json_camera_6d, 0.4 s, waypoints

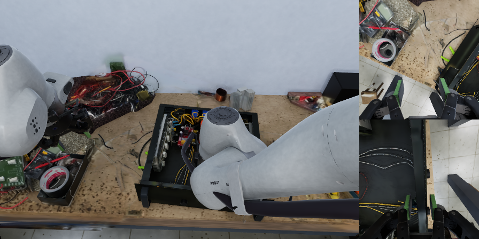R 93 226 782, 1 69 72, -14 72 -68, 37. L -290 56 694, 1 44 90, 87 -45 21, 69. Camera 833, -2 -68 -73
{"right": {"position": [0.093, 0.226, 0.782], "rotation": [0.990, 0.092, -0.102, -0.137, 0.718, -0.682], "gripper": 0.037}, "left": {"position": [-0.290, 0.056, 0.694], "rotation": [-0.494, -0.776, 0.392, 0.870, -0.447, 0.211], "gripper": 0.069}}

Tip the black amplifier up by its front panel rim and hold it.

{"right": {"position": [0.098, 0.238, 0.790], "rotation": [0.992, 0.081, -0.100, -0.128, 0.724, -0.678], "gripper": 0.033}, "left": {"position": [-0.247, 0.071, 0.776], "rotation": [-0.814, -0.426, 0.394, 0.575, -0.686, 0.447], "gripper": 0.054}}
